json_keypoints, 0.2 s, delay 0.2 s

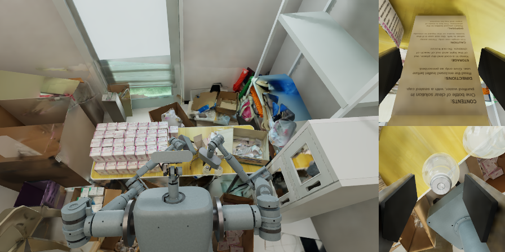R 397 -211 116, 0 -1 -100, -66 -75 1, 48. L 566 -144 70, 21 -55 -81, 93 36 0, 81. Camera -117 -45 1415, 55 -3 -83, -5 -100 1
{"right": {"points": [397.5, -210.8, 236.2, 420.0, -185.8, 116.0, 374.5, -237.0, 116.4]}, "left": {"points": [540.0, -78.7, 167.1, 612.6, -126.0, 69.9, 518.7, -162.8, 70.0]}}

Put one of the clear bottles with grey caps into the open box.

{"right": {"points": [398.5, -210.8, 233.1, 420.5, -186.8, 112.9, 376.3, -236.8, 113.4]}, "left": {"points": [541.1, -79.6, 166.0, 613.1, -127.5, 68.9, 519.8, -163.5, 69.0]}}
